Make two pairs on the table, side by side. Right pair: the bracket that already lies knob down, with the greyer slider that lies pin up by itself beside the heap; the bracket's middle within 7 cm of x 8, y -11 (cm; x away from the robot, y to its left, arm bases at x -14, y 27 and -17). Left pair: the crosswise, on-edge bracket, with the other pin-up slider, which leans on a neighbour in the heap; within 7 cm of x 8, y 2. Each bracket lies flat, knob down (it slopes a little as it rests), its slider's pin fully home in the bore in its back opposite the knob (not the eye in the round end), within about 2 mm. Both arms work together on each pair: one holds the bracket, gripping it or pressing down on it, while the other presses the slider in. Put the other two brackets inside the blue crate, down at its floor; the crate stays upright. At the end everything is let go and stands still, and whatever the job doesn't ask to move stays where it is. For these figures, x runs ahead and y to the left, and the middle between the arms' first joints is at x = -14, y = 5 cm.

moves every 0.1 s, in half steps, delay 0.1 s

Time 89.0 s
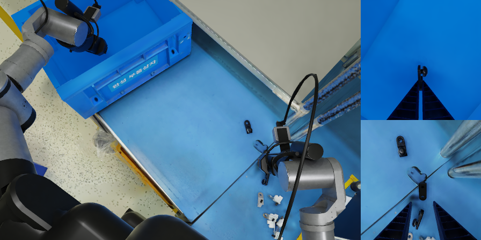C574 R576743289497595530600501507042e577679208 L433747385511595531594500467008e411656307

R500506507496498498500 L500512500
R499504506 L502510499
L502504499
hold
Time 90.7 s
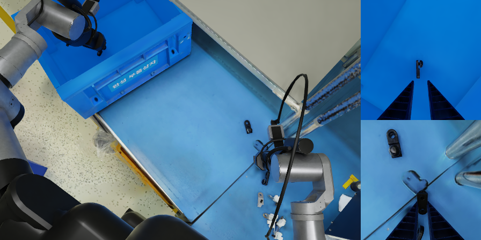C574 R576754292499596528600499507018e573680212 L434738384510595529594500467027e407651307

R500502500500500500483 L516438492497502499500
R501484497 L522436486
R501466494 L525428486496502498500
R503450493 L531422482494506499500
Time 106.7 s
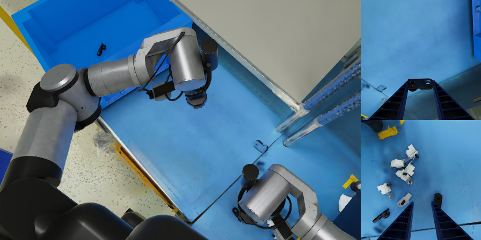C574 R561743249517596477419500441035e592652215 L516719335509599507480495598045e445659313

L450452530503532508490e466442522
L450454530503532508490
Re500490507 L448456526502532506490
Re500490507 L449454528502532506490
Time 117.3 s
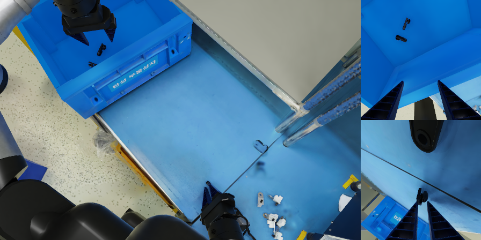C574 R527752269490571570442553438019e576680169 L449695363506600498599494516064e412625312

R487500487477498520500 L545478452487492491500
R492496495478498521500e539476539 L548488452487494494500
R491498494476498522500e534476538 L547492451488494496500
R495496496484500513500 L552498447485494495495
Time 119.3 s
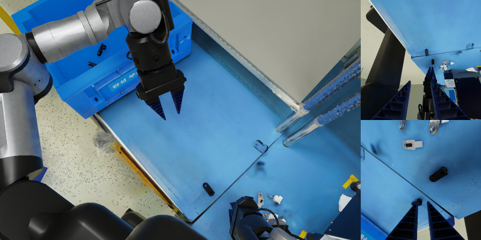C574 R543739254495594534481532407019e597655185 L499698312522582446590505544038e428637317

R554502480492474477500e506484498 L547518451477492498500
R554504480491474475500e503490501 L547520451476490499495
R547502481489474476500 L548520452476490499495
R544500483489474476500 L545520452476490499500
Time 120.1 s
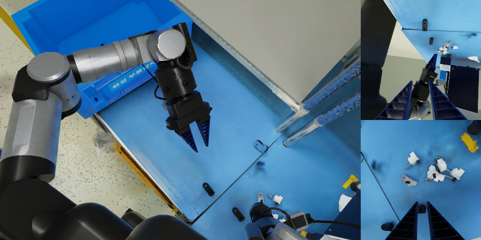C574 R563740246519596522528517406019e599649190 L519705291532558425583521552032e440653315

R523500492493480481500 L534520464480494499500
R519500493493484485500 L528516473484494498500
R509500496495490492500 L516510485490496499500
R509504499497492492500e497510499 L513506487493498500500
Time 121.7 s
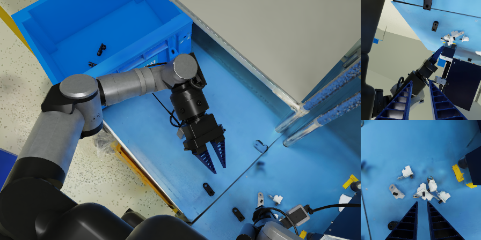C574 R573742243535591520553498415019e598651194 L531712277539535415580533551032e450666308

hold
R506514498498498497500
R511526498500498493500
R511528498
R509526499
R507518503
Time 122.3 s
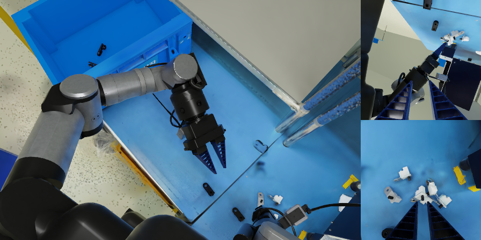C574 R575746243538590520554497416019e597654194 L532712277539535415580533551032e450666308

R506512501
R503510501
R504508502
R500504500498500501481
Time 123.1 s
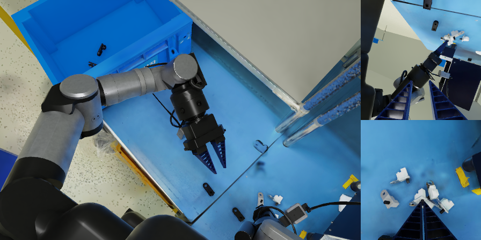C574 R576749244538590520554496416005e596655194 L532712277539535415580533551032e450666308

hold
R500482500
R498464501
R491450501
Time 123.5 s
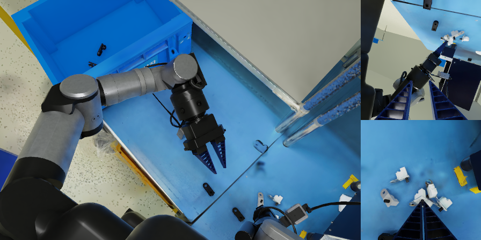C574 R576747243538591519553495416005e597654194 L532712277539535415580533551032e450666308

R483446496
R489466498e501498494
R497488502e500506493
hold
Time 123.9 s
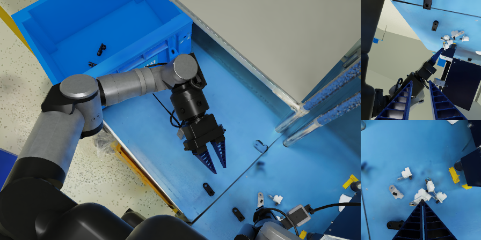C574 R574739242538591519554496416005e598651194 L532712277539535415580533551032e450666308

hold
hold
R501494513508486505496
R501488523511472510496
R501486521512468511496
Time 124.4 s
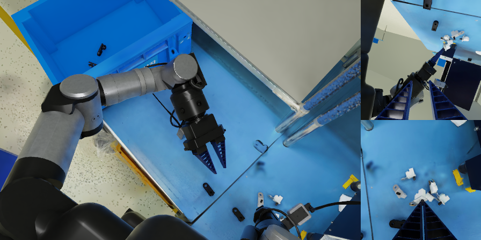C574 R574738245534591525560500420005e599649190 L532712277539535415580533551032e450666308

R500484522512468511496
R500486519514468510496
R498486523514468510496
R499488517513468509496
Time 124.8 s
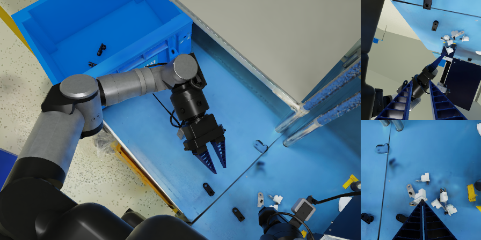C574 R573735250517589541578513438005e600638181 L532712277539535415580533551032e450666308

R500488522517470508496
R498488518517470508496
R495490515517470508496
R496490517520472506497
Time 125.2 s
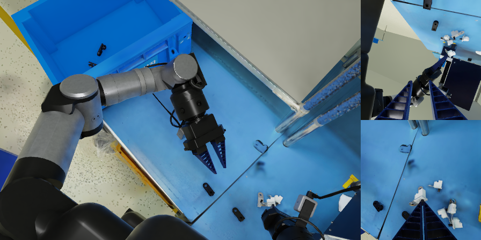C574 R572732254502585553588524459005e600631174 L532712277539535415580533551032e450666308

R496490517519472504497
R491492513521472503497
R494490516525474503497
R489494512525476503497
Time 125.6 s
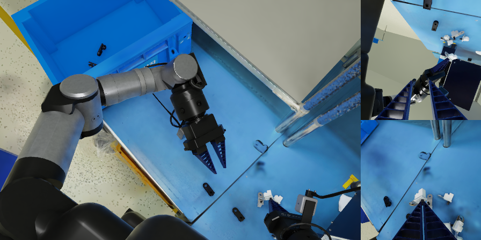C574 R569729259484573566594533487005e599629170 L532712277539535415580533551032e450666308

R489492512526476500497
R480492510528480499497
R478494510530482495497
R474494507532486494497
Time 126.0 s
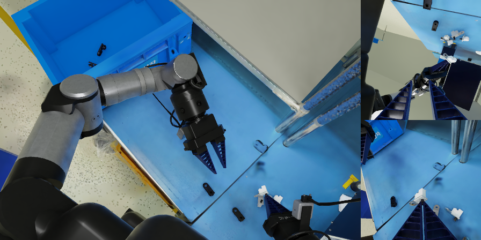C574 R565727262471558576594531511005e596637163 L532712277539535415580533551032e450666308

R474494505532490491497
R472494504533494488497
R470494505533494485497
R468492506532496484497
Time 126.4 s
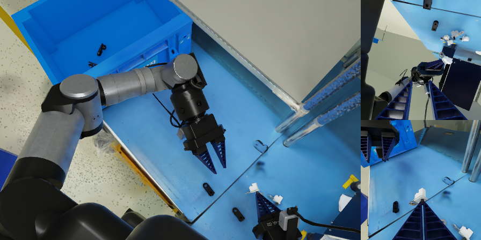C574 R558726263468540586595518527005e587652152 L532712277539535415580533551032e450666308

R468490506531500482497
R466488506531500482497
R467488507531500482497e433552477
R465486508531502482497e430550483
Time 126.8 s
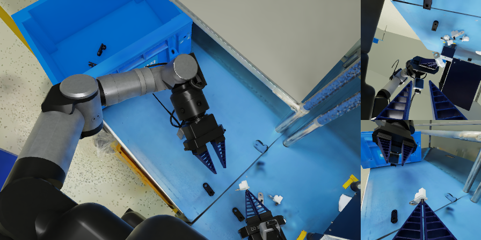C574 R551723265471523593595496530005e572666144 L532712277539535415580533551032e450666308

R462486508530502483497
R464486507528504484497
R469488508525504486497
R476490506520504490497
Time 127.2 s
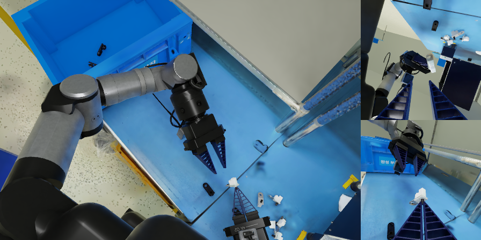C574 R543719267474505596594477526005e557675142 L532712277539535415580533551032e450666308

R482492505515504493497
R485492503512502497497
R488494503509502496497
R491496504508502495497
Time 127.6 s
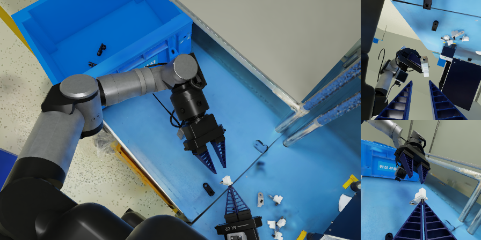C574 R539717268476495597593470521005e548680143 L532712277539535415580533551032e450666308

R489496502508502497497
R491496501508502497497
R491496501508500497497
R492498503506500498497
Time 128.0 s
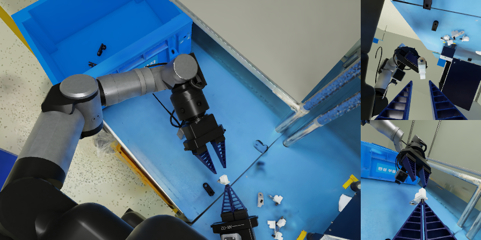C574 R536716269477490597592466518005e544682144 L532712277539535415580533551032e450666308

R497498502
hold
hold
hold
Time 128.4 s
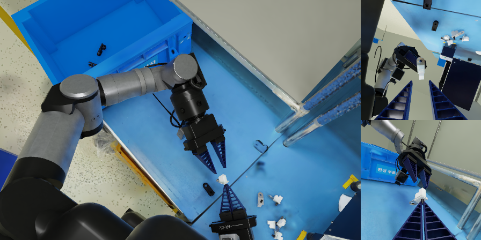C574 R536716269477489597592465518005e543683145 L532712277539535415580533551032e450666308

L505506492498502504500
L509510485495504508500
L510510479497502507500
L510510479
L508510478
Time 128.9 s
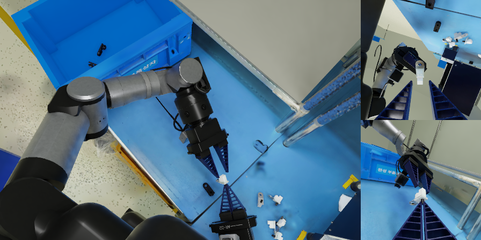C574 R536716269477488597592465518005e543683145 L534714274537535414579537549032e453667307

L506508480
L502504489500502500468
L500502496500502500468
L498500501502500499483
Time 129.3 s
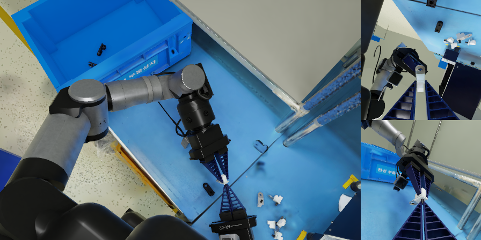C574 R536716269477488597592465518005e543683145 L535715270537534414579537549018e453668306

L498500501502500499491
L498500501500500500491
L498500501500500500491
R498500501500500500521
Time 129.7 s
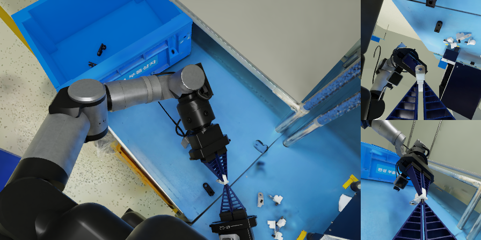C574 R536716269477489597592465518005e543683145 L535715271537535414579537549010e453668306

R499500498500500500521
R500500496500500500514
R501502490
R507506474 L491522501514502503491
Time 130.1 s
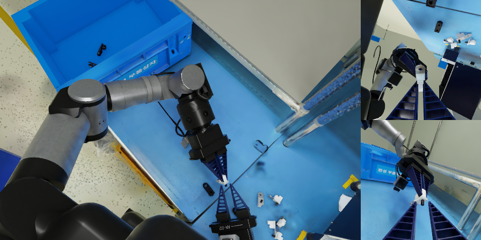C574 R536716269477488597592465518024e543683145 L535715271537535414579537549010e453668306

R512508459 L482546502528502503491
R507534470485494503500 L482546498531504504491
R499556487472486504500 L482540495530504507491
R491558494472482504505 L485534495532504505491
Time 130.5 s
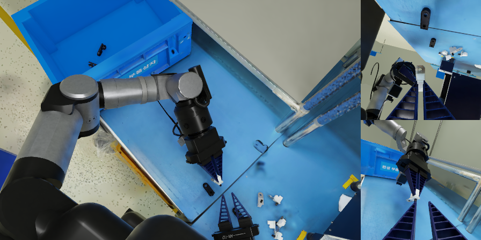C574 R537720263474495596592468523024e547679142 L532723271535552422579529554010e448666309

R490558495472482504505 L487530494531504504491
R488562496469482503505 L489524490529506505491
R486558497470484505500 L489520490530506507491
R487548494470484505500 L491516494532506505491
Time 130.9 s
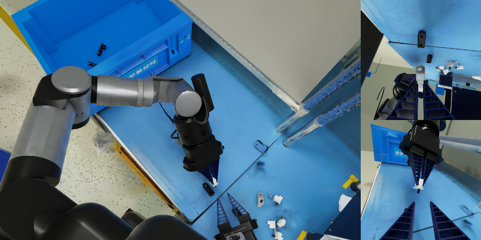C574 R535733262462514591589479541031e561676146 L529730270530570435579520558010e445661312

R490542492468484502500 L490516492531506504491e501480509
R491536494469484501505 L491520489529506505491e509484506
R488532493471486502505 L494520487528504506491
R494520494481490500500 L497512492518504502491
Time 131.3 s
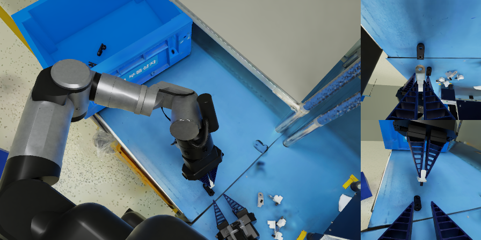C574 R533741261452533581584492553035e576671154 L527735269525584453580510560010e446657314

R493514500493494500500 L500510488509504499491
R494520502493498500500 L500516496508502502491
R497520502493498500500 L499514491506502501491
R497516502494498502500 L501510494506502501491
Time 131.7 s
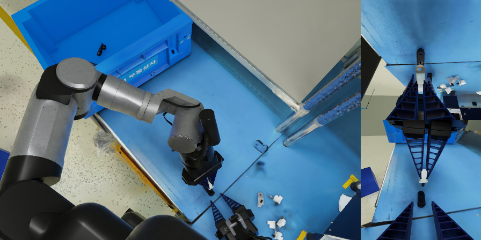C574 R531744261448539576582497557036e581669159 L527738268523588459581506559010e449655314

R498516501 L501510494
R498514501496498500500 L501508494506502501491
R498514501494498499500 L501510497
R498514501 L500508493503502501491
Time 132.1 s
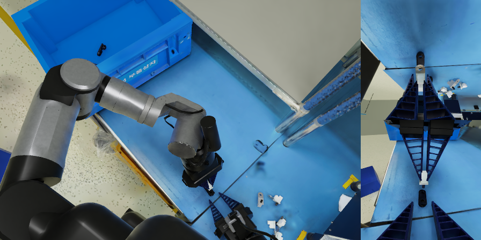C574 R531747262447541574581499558036e583670162 L527740268522590462581504558010e450656314

R499512498496500500500 L501506497
R499506498
R502504499
hold
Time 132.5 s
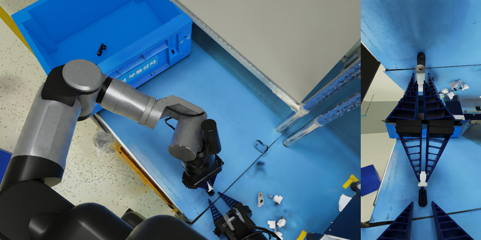C574 R530748262447542573581500559036e583670164 L527741267522590463581504558010e451656313

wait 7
R498512504 L501506497
R497520507498502501500 L502510496
R497518507499502503500 L501510497
R498510504 L499506498
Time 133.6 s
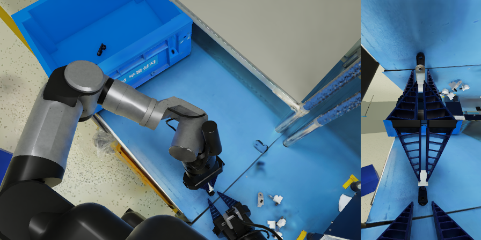C574 R530751262447542574582501558036e582672165 L527742267522590463582504558010e451657313

R497506507 L501508497
R495504510 L501512497
R495504510 L501512497
R497502507 L499508498
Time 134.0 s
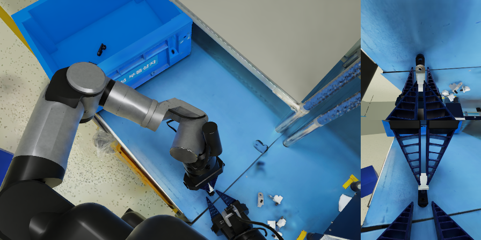C574 R529753264447542574582502557036e581673166 L528743266522590463581504558010e452658312

R498502504 L500506496
R498502504 L500510496
R497502507 L501512494500502500491
R499500506 L499508498
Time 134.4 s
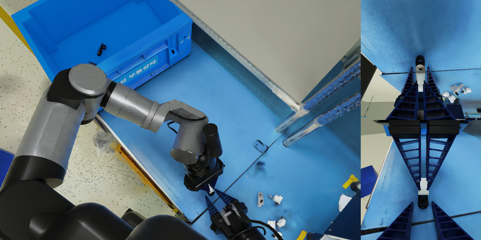C574 R528753264447542574582502557036e581674167 L528745266522590463582504558010e452659312

R499500503500500500465
R500500500500500500465
R500500500500500500480
R500500500500500500483
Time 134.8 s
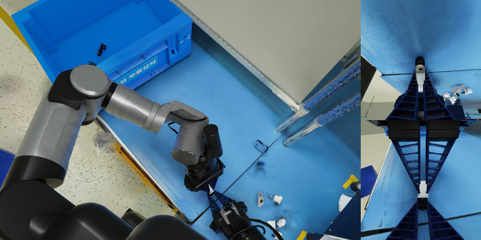C574 R528754265447542574582502557018e581674167 L528746266522590463582503557010e453659312

R500498500500500500483
R500498500500500500483
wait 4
L502504499
L502508496501498502491
L501510494
L503510493
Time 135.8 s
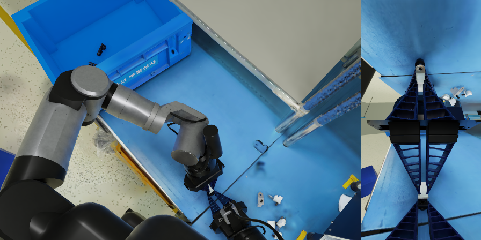C574 R528753265447542574582502557018e581674167 L528747266521591464581504558010e453660311

L502512496
L501512494
L501512494
L501514494
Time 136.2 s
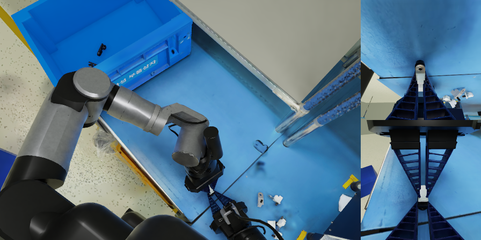C574 R528754265447542574582502557018e581674167 L529748265522591464581504558010e454661311

L500512496
L498506497
L499504498
L499504498
L499504498
L499504498
L499504498
L498504497
L498504497
L499504498
L499504498
L498504497
L498504497
L499504498501500502519
L499502498501500502519
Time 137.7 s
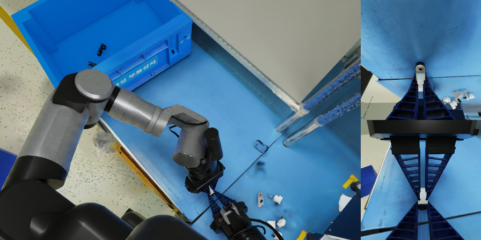C574 R528754265447542574582502557018e581674167 L529750265522591464581504558012e454661310

R501500502500500500519 L498500497500502500514
R506500501499500498519 L495500496
R507502500499500498515 L493490500
R508508495 L493480507
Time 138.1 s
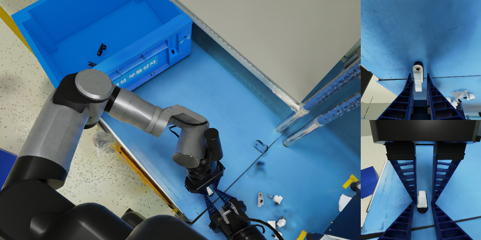C574 R527752265446541574581502558035e581674168 L528750265521591464582504558028e454661311

R516498485 L494458516
R523488476 L491444520
R528472473497512495500 L495456515507498486500
R530460473493520493500 L497476507512496471500
